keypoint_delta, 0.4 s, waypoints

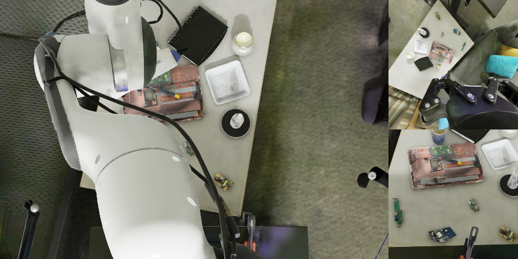R -172 922 271, -14 99 -8, -85 -17 -51, 88. Camera 1470, 0 99 15, 100 0 0

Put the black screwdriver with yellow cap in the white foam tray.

R512689595497494534535510484
